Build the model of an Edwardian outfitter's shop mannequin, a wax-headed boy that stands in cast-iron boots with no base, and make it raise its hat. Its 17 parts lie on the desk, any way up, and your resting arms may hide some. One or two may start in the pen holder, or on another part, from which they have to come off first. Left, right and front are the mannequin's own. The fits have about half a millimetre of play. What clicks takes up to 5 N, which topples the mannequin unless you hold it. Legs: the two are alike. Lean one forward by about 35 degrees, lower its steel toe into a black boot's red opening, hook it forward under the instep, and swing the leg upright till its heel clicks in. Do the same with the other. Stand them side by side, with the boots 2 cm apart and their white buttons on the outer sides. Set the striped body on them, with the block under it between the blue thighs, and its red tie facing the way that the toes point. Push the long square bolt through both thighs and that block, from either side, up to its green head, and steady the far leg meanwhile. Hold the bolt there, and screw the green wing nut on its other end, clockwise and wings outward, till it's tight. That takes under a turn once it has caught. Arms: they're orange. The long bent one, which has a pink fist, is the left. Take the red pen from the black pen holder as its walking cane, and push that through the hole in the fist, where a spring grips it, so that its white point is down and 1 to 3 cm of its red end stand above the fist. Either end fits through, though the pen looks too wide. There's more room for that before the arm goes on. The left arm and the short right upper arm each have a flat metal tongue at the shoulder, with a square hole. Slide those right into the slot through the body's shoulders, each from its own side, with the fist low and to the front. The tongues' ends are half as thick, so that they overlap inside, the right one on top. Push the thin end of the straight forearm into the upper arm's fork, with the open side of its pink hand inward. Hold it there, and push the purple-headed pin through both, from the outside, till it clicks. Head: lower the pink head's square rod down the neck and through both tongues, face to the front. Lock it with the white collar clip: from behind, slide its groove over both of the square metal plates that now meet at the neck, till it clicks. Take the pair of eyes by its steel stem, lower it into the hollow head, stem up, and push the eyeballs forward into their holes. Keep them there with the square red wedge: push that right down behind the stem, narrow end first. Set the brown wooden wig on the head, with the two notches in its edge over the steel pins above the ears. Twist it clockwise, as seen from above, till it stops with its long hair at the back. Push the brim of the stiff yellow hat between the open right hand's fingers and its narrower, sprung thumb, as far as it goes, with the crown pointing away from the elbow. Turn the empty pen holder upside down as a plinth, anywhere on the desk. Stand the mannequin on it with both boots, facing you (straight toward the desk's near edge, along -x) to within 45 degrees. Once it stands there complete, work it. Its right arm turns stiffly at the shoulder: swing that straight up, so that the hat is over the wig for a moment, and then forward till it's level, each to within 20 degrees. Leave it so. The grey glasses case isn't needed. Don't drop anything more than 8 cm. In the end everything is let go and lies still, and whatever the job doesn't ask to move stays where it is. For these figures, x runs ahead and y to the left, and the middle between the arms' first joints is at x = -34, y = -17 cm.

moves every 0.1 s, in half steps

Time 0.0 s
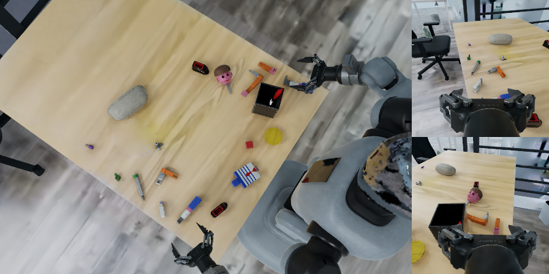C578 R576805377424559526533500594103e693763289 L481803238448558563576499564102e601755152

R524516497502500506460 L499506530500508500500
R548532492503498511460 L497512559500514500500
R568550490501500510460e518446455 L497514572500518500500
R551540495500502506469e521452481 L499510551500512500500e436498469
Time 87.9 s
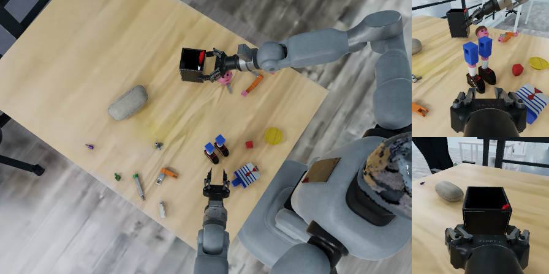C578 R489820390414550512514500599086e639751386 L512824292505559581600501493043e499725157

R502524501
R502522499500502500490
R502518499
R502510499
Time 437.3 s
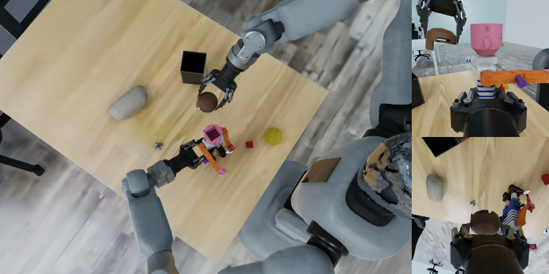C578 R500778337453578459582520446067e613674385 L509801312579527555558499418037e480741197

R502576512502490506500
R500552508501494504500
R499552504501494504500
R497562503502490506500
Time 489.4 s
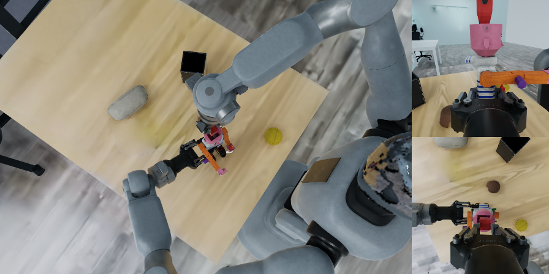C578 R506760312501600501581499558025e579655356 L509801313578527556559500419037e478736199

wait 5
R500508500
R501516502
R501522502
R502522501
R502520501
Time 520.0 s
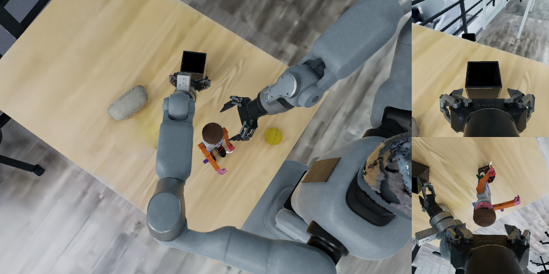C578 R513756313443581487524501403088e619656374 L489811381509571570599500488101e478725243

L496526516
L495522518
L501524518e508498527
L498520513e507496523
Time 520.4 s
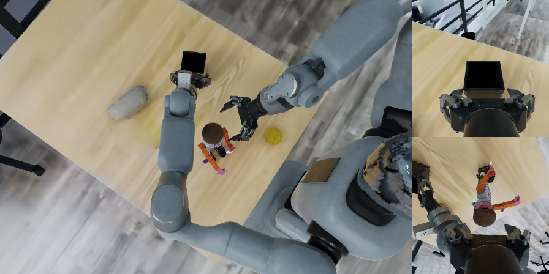C578 R513756313443581487524501403088e619656374 L489816384509571570599500488101e479727247

L494512508
L496508507
L500510506
L502514508
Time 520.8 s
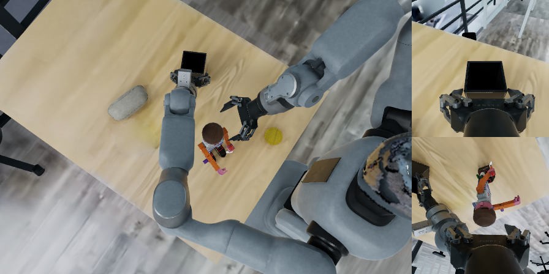C578 R513756313443581487524501403088e619656374 L488817386508571570599500488101e480727250

L500514508
L500512506
L499508502
L498506501
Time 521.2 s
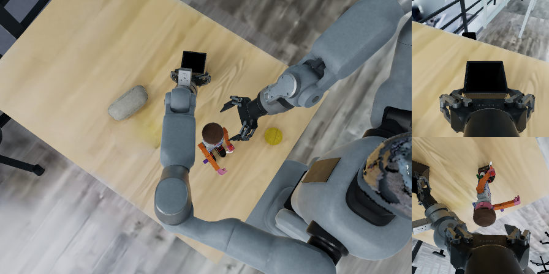C578 R513756313443581487524501403088e619656374 L489818388508571570599500488101e481728251

L500504500
hold
hold
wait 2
L499502498500500500460
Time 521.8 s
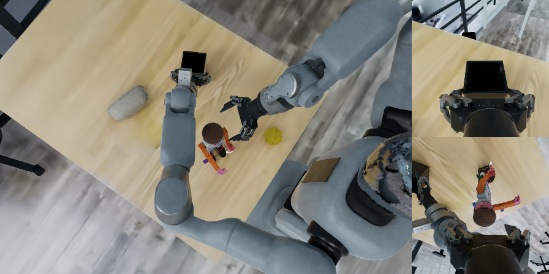C578 R513756313443581487524501403088e619656374 L489819388508571570599500488097e481728251

L499502498501500502460
L500502500500500500460
L500502500500500500460
L499502498500500500460
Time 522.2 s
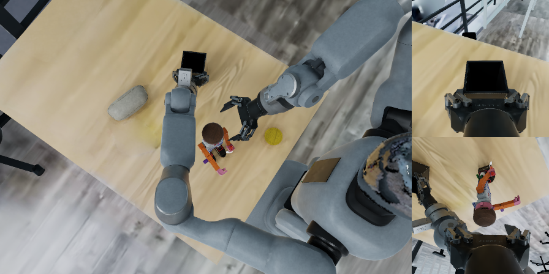C578 R513756313443581487524501403088e619657374 L488819388508571570599501488089e481728251

L501500498500500500460
L499500498
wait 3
R502470506492504509514 L500488500
R505440511484506515514 L500476500
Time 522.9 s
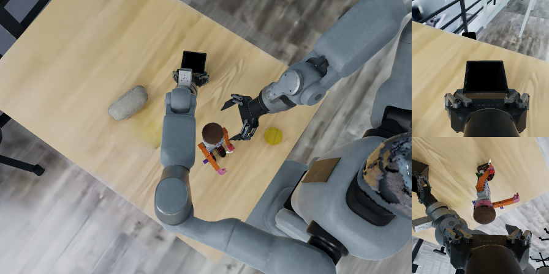C578 R513752313440578484523498403095e624658375 L489818387508571570599501488089e481727251

R506436513482508516510 L500470500
R509428516480510516500 L503440497502502493490
R513414517475510520500 L508416491504504486490
R522414537471510523500 L514406483508506477490
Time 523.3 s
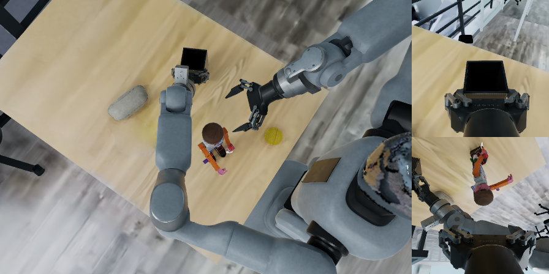C578 R515736317429566477518485403101e644670380 L490806385515569570599493486089e479723247

R531426553471510521500 L527418471509508468490
R535450560472508519500 L525434465507508469490
R534466559474506516500 L522440470506508471490
R530480550477506513500 L519446480506506477490
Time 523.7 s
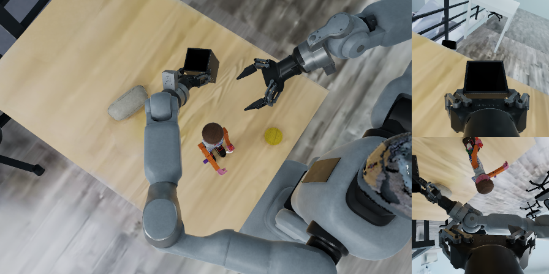C578 R522727328420552470516470406101e666698382 L495794379533561572594473479089e476721238

R529484554477506513500 L516448478506506477490
R534488559475504514500 L521444473507508475490
R530490558477506513500 L516448476506506477490
R531496560477504513500 L516448476506504477490e496486478
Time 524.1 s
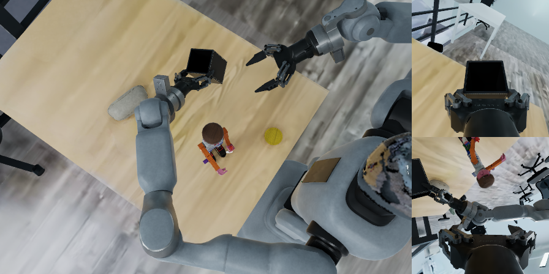C578 R528725338415539464518458411101e677723376 L499784373546552572587458474089e475721233

R533500561475502514500 L522444475506506473490e496486480
R529502562476506511500 L516452476506506477490
R532512565478506509500 L514452477506506477490
R534516565476502511500e541526448 L515446475507506475490
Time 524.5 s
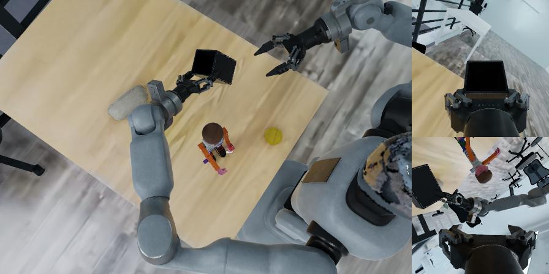C578 R535725349413525459523446419101e686734366 L504774368558539571577445468089e474720229

R530518564478504509500 L512450478506506477490
R529530560478504509500 L515450475506506477490
R529540556474502512500 L519444473506506473490
R524542553475502508500e523478479 L515450475505506475490e498494486
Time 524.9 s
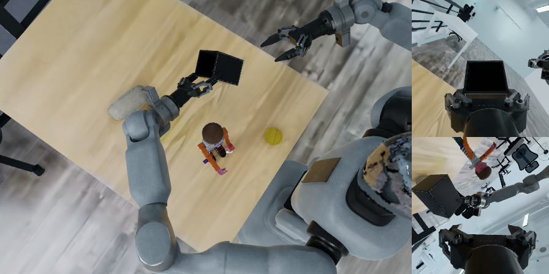C578 R541730359411511456527436429101e691738359 L507764363567525570564433462089e474721226

R518552540477500507500e517456495 L520452475506506477490e499490490
R516568531478498509500 L519448473508506477490
R512570526476500505500 L517452474506506477490
R509570522476500505500 L520452475505508475490
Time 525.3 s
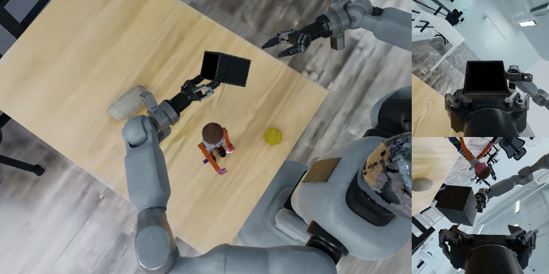C578 R544740365411497454534428440101e692732359 L511755357573511567551425457089e474721223

R507566515478496509500 L520448475505508475490
R507568515479496506500e475466541 L516454478506506479490
R503548511488498502500 L510468484504504486490e498486494
R490530501493500498500 L506484492502502493490e499476502
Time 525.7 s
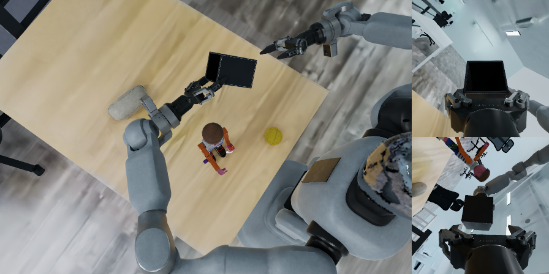C578 R544750367413488453538423449101e688727366 L513749353576500565540421453089e474721222

R479514494 L502494499
R478510488496500501500 L504494501
R482506489 L502492501
R486508489 L502492499
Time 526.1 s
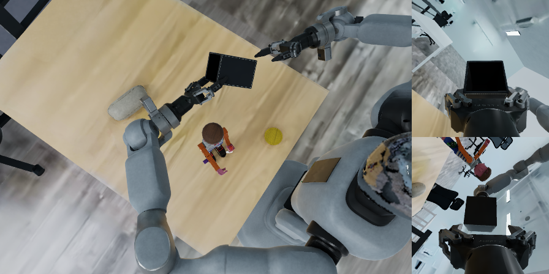C578 R540752365413486454539422451101e684724370 L514749353576500565540421453089e474719223

R488506493 L502492499e500476506
R488506493498498501500 L502492499e500472508
R488504493e479480521 L502496501
R488506495 L502494501
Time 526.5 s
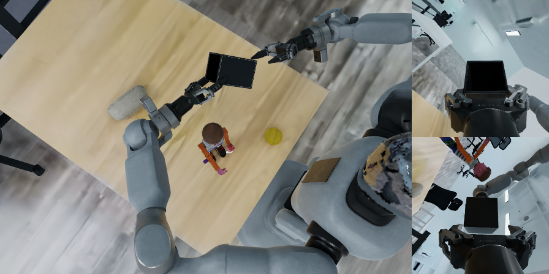C578 R538752363413485453540422452101e680721374 L514749353576500565540421453089e474716224

R493506498 L502492501
R498506499 L501492502
R500504500 L501492502e501488502
L500492500e501488502
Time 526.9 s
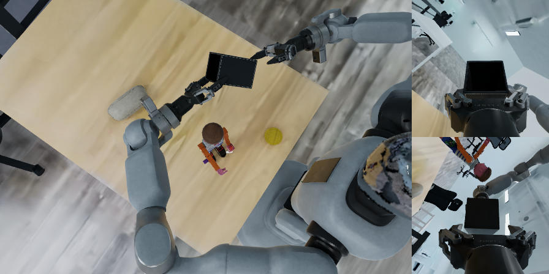C578 R537752363413485453540422452101e679720375 L514749353576500565539421453089e474716224

L500494500
R501504502 L501494502
R501504502 L501494502
L502494501
L500494500
L500494500
L500494500
L501494502
L501494502
L500494500
R481500491498500501500 L500492500
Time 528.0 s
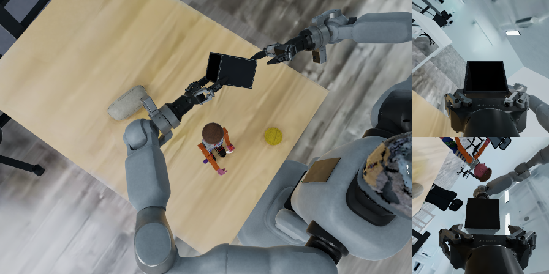C578 R536752363413484453540422452101e678719376 L514749353576500564539421453089e474715224

R461498481 L500494500
R452502466 L501494502
R456500465498496499500 L501494502
R472502475 L500494500
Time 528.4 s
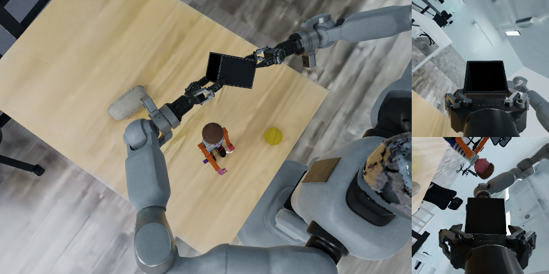C578 R528752359413484454540421453101e667711384 L514749353576500564539421453089e474715224

R479502479 L500492500
R478496482 L500494500
R477494480 L501494502
R481494485 L501494502
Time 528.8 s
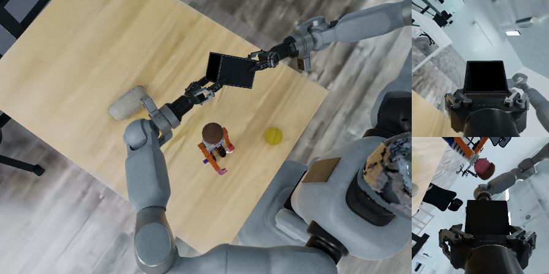C578 R524752357413484453539421453101e661708387 L514749353576500564539421453089e474715224

R488496487 L500494500
R488496489 L500492500
R489494491 L500494500
R488494489 L501494502
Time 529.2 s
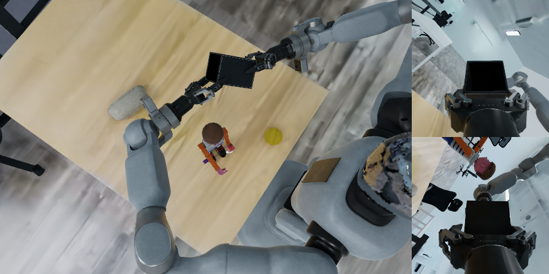C578 R521752355413484453539421453101e658707388 L514749353576500564539421453089e474715224

R488494489 L501494502
R488494489 L500494500
R494494493 L500492500
R498496494 L500494500
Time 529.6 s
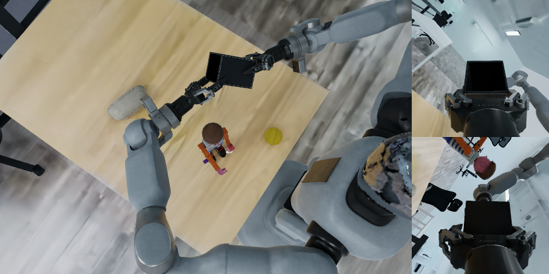C578 R520752354413484453540421453101e656706389 L514749353576500564539421453089e474715224

R499496496 L501494502
R499496496 L501494502
R499496496 L500494500
R499496496 L500492500
L500494500
L501494502
L501494502
L500494500
L500492500
L500494500
L501494502
R500500500500500500460 L501494502
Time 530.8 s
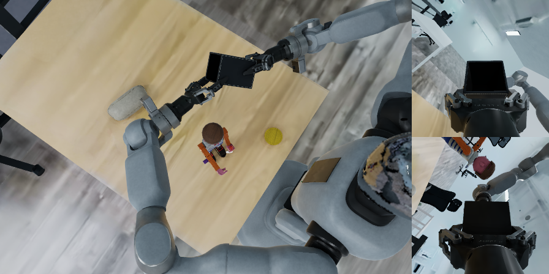C578 R520751354413484453540421453097e656706389 L514749353576500564539421453089e474715224

R500500500500500500460 L500494500
R500500500500500500460 L500492500
R500500500500500500460 L500492500
R500500500500500500460 L501492502
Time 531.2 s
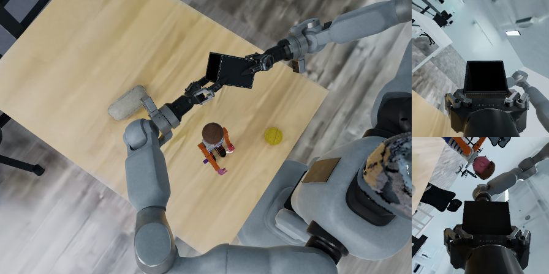C578 R520751354413484453540421453089e656706389 L514749353576500564540421453089e474715224

R500500500500500500460 L501492502
L500494500
L500492500
L500492500
L500494500
L501492502
L501492502
L500492500
L500492500
L500494500
L501494502
L501492502
L500492500
L502492499
L500492500502500499514
L501492502502500499514
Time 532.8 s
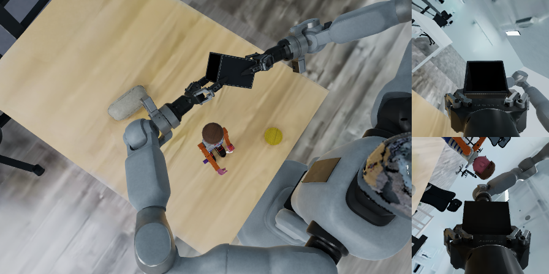C578 R520751354413484453540421453089e656706389 L514748353576500565539421453093e474715224

L501494502500500500512
L500496500500500500505
L502496499
L502496499
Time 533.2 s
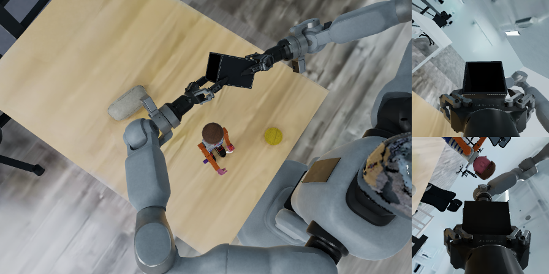C578 R519751354413484453540421453089e656706389 L514748353576500564539421453101e474715224

hold
L489496493
L478496484
L462498472
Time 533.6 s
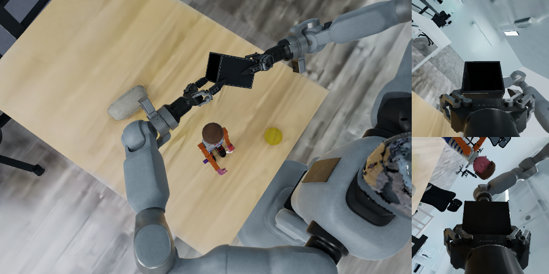C578 R520751354413484453540421453089e656706389 L512747351577499564539421452101e473715223

L452500464
L444504458
L439508456
L451508469
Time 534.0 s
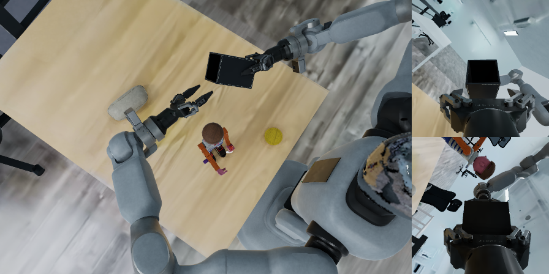C578 R520751354413484453540421453089e656706389 L502748343577499564539421452101e473714219

L476504489
L495500497
R496516501494506487490
R492532500488510472490
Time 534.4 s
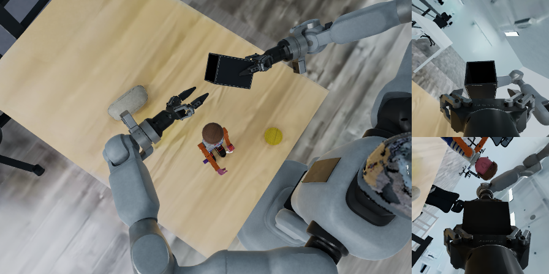C578 R519754354411489456533417455089e658706388 L500749342576500565540421453101e473714218

R493534496482510468490
R493530496483512470490
R493530496484512469490
R493530496483510470490
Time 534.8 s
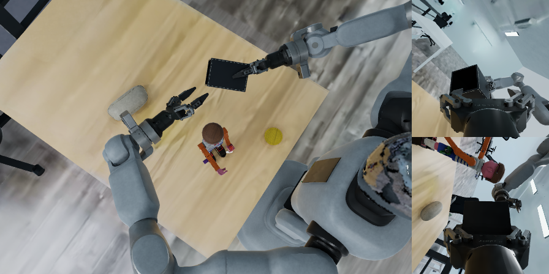C578 R517763354407507464507407464089e663708386 L500749342576500565539421453101e473714218

R491528497483510470490
R491532497484512467490 Le499488504
R490530495484510469490 Le499486504
R489528493484510469490
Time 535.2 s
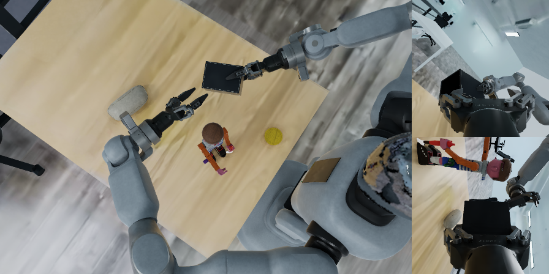C578 R515771355408525470481404477089e663706386 L500749341576500565539421453101e473713218

R490530495486510469490
R489530493486508469490
R488532495484510469490
R489530497486510469490
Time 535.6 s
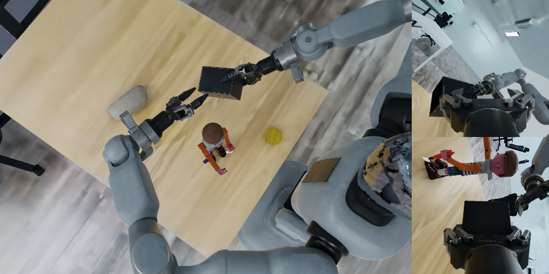C578 R513778354414543473457410491089e655700389 L500749342576500565539421453101e473713218

R489532497486510469490
R489532499486510469490
R488536502486510467490
R488536502486510467490
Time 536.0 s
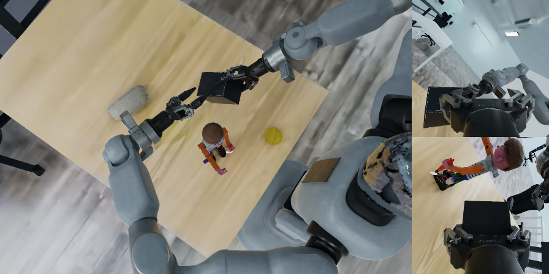C578 R512786353425560473436423506089e643693391 L500749342576500565539421453101e473713219

R486534502486510469490
R489534503486510469490
R489536503486510469490
R487536504486510469490
